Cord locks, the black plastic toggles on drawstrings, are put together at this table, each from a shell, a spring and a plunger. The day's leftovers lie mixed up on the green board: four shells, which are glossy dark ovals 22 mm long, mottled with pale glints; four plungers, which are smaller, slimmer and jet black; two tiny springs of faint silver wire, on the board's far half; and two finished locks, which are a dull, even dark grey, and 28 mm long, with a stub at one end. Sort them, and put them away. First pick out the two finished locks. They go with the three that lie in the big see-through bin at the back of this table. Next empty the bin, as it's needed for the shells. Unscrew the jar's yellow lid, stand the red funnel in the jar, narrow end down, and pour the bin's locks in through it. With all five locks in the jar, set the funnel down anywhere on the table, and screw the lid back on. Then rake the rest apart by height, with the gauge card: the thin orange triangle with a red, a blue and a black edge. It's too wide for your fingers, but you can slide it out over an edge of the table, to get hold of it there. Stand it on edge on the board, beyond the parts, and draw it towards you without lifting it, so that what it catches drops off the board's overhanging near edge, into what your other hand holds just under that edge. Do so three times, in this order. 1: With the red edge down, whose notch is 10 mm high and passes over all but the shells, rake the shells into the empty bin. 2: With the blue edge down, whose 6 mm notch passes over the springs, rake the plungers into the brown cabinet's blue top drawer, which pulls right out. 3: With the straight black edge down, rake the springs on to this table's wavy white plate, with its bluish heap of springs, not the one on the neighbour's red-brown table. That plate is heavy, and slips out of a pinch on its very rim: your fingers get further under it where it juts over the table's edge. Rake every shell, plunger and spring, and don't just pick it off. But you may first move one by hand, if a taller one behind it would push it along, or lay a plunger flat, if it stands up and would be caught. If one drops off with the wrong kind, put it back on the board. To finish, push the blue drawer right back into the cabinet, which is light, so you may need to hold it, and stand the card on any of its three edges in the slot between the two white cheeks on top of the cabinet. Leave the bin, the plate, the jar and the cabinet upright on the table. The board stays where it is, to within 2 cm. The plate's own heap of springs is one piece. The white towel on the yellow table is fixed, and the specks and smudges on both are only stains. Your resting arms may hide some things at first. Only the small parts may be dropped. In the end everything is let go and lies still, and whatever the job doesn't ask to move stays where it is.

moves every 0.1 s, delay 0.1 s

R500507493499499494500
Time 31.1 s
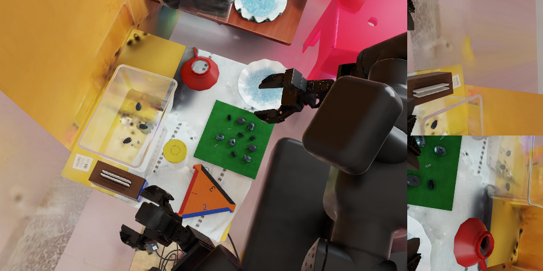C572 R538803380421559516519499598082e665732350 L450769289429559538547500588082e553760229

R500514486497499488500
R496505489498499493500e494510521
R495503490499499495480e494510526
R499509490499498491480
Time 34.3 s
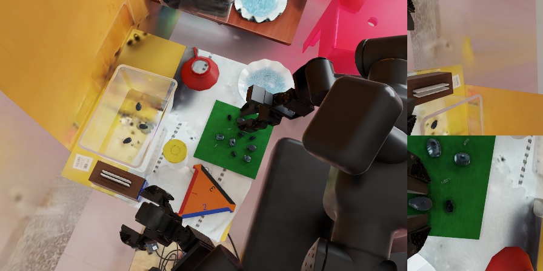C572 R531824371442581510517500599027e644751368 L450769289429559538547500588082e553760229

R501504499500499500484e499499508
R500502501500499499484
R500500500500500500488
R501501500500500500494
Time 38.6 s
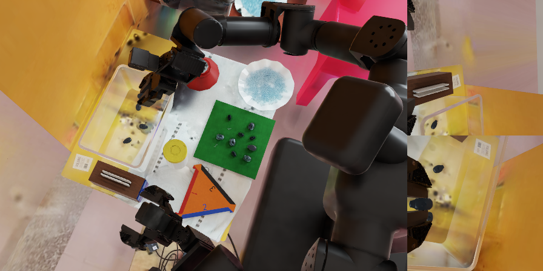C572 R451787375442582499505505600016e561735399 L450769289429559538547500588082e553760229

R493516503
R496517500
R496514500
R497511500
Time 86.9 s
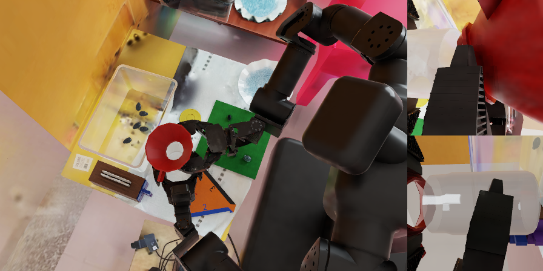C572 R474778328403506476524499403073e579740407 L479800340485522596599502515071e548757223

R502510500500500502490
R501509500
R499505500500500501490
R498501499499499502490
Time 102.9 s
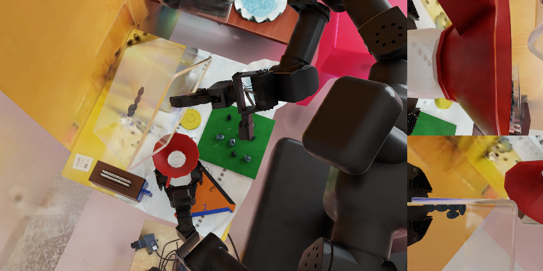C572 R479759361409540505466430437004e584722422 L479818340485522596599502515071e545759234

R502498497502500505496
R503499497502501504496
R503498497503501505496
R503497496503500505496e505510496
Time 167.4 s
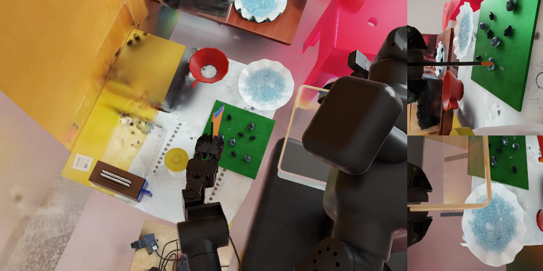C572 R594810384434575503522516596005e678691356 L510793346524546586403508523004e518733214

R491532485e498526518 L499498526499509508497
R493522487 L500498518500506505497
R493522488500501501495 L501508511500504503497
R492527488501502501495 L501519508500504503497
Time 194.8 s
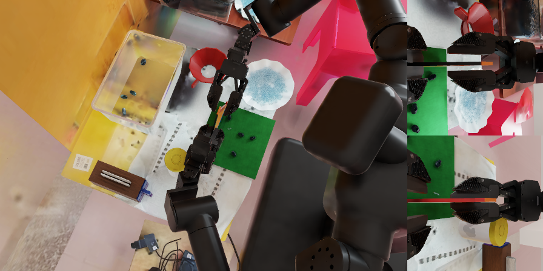C572 R513805369468549419407499536028e591714427 L510805358531550581593502463004e522746229

R503502499500500499471
R502502499500500499480
L502500500
L502500500
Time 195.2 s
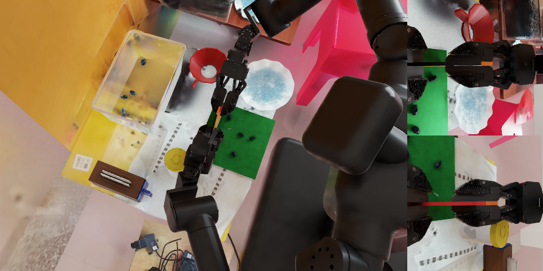C572 R513805369469549419407500536004e590714427 L509805358530550581593503464004e522746229

L502500500
L502500500
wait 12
L501500500500500499517
L501500500500500499517
L501500500500500499514
L497496501501499500506
L496495502
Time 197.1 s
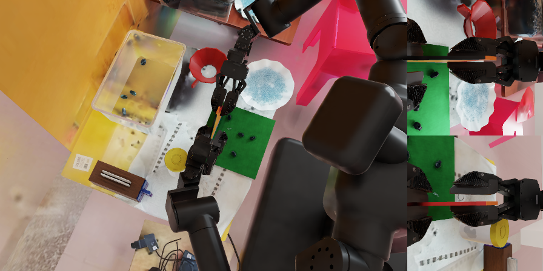C572 R513805368469549419407500536004e590714427 L511807357531551580593501463019e522746229

L495495502
L495494503
L495494503
L491487491
L486479479
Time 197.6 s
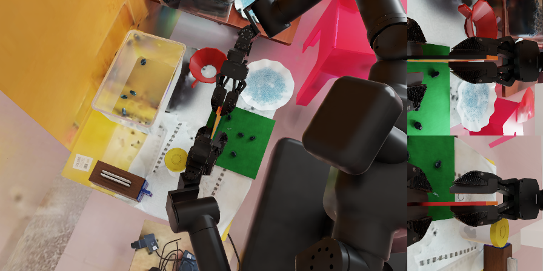C572 R513805368469549419407500536004e590714427 L511806356531551580593501464020e522745228

L483476472
L487482483
L487485483499491500500
L487483478498484499500
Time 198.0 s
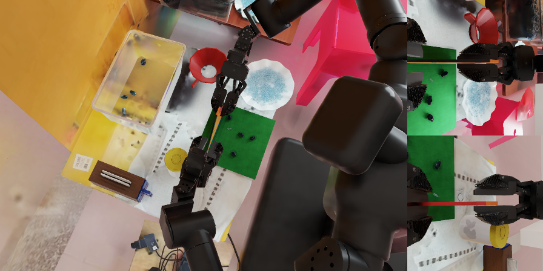C572 R513805368469549419407500536004e590714427 L507801347529552581594500466020e522741219

L486485475497482499500
L488487478497482499500
L490487480497482499500
L489488480497482499500
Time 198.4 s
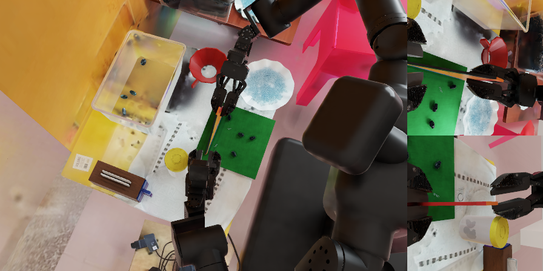C572 R513805368469549419407500536004e590714427 L502799336509557582600496492020e527736207

L488488481497482499500
L488489480497482498500
L486490482497482498500
L484491483496481499500e511500492
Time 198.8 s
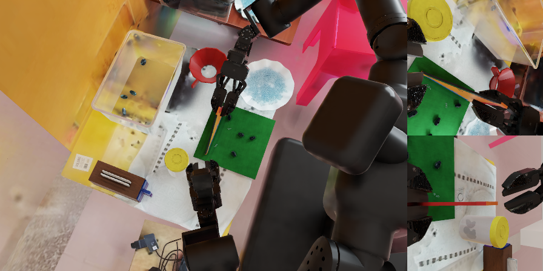C572 R513805368469549419407500536004e590714427 L498797327489562578598493519020e532733199

L481492485497481499500e511503496
L480493487498482499500
L477495488497482499500
L476495490497482499500
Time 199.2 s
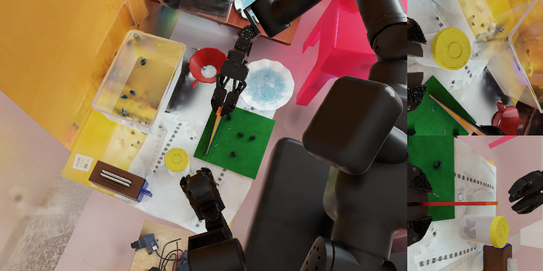C572 R513805368469549419407500536004e590714427 L492797318471568567589494545020e536734197

L475495491497481499508
L474496491497481499508
L474497490497481499506
L473497489497481499500
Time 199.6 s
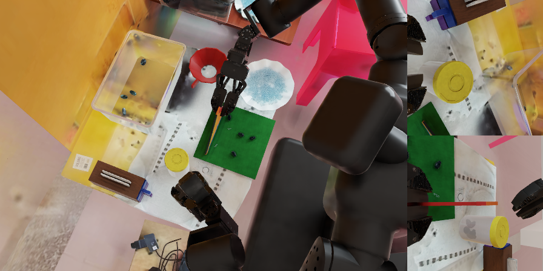C572 R513805368469549419407500536004e590714427 L483798313456573552574496567026e537738201

L474497490497481498500
L473497490497481498500
L471499491497481499500
L469502491497481499500e502519526
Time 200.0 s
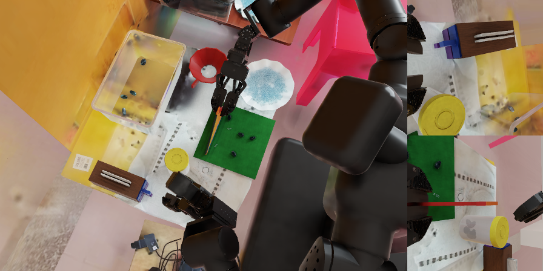C572 R513805368469549419407500536004e590714427 L474800306447578534553499585027e537744208

L480499496500488500500e503513517
L484503502501495500500
L483508502
L483508503501497501500
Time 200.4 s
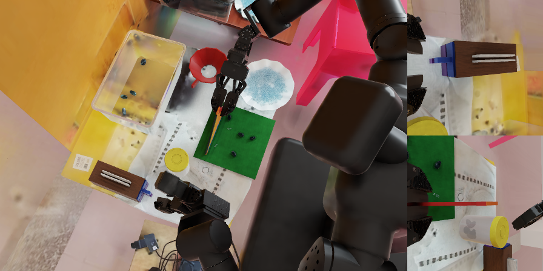C572 R513805368469549419407500536004e590714427 L468803305444579524542501591027e538749214

L486505503501497501500
L489504504
L489502503
L489501503
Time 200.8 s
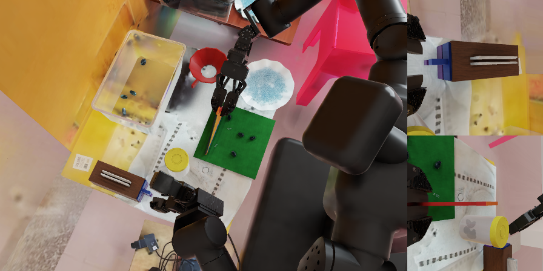C572 R513805368469549419407500536004e590714427 L464807305444580523540501592027e537750216

L489500503501498501500
L489500503
L490500503
L492498502
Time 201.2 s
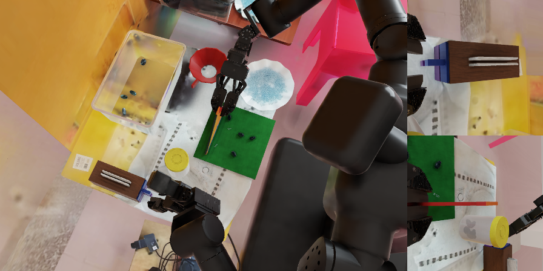C572 R513805368469549419407500536004e590714427 L462809306444579523539502592027e536750218

L493496501
L494495502
L494495501
L494495501
L494495501
L494495501
L494495501
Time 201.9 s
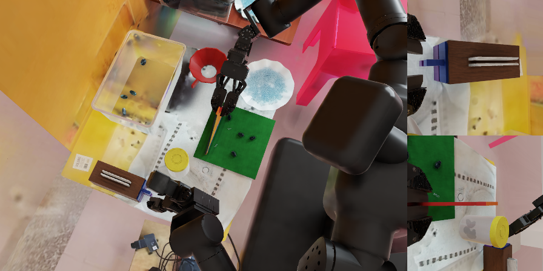C572 R513805368469549419407500536004e590714427 L462810306444579523539502592027e536750218

L496496501
L497497501
L498499500
hold
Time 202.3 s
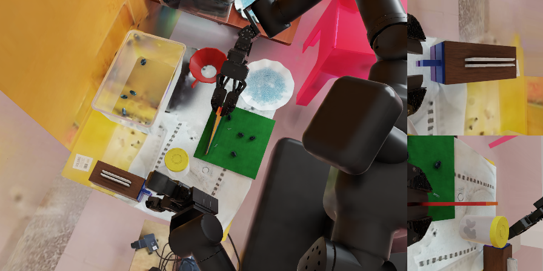C572 R513805368469549419407500536004e590714427 L461809306443579523539501592027e536750219

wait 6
L495507502
L490514503
L492515503
L494512504
L494511504
